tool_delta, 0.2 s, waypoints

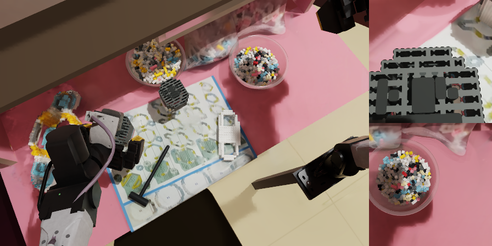R 305 421 355, -24 88 41, 87 1 49, 94. L -166 631 157, 19 71 68, 96 0 -27, 94. Camera 728, 0 96 28, 100 0 0

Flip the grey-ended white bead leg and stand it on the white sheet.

L500495508502499497500
